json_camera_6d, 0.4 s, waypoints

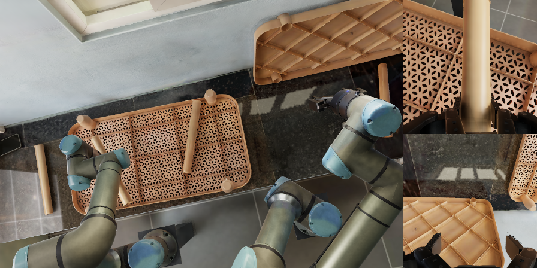R 386 -118 1008, -1 -28 96, -97 23 5, 87. L -394 165 1459, 25 42 87, -86 52 0, 40. Camera 1546, -11 -18 -98
{"right": {"position": [0.386, -0.118, 1.008], "rotation": [0.237, 0.931, 0.276, -0.971, 0.231, 0.054], "gripper": 0.087}, "left": {"position": [-0.394, 0.165, 1.459], "rotation": [0.455, 0.747, -0.484, -0.855, 0.519, -0.004], "gripper": 0.040}}

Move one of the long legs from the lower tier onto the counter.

{"right": {"position": [0.386, -0.118, 1.008], "rotation": [0.237, 0.931, 0.276, -0.971, 0.231, 0.054], "gripper": 0.087}, "left": {"position": [-0.509, 0.135, 1.473], "rotation": [0.401, 0.790, -0.463, -0.890, 0.457, 0.010], "gripper": 0.001}}
